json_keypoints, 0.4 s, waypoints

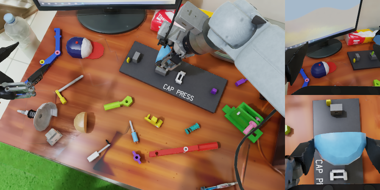R 596 67 118, 7 48 -88, 99 -12 1, 64. L 424 333 283, 93 -26 -25, -26 -97 2, 92. Camera 240 4 842, 29 10 -95, 32 -95 0
{"right": {"points": [588.3, 9.9, 223.7, 554.5, 72.1, 118.1, 638.0, 62.0, 118.9]}, "left": {"points": [312.0, 364.2, 313.6, 409.4, 279.2, 284.6, 438.5, 387.5, 282.2]}}

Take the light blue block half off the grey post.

{"right": {"points": [574.3, -101.9, 207.4, 558.1, -41.4, 102.8, 601.1, -46.8, 102.0]}}
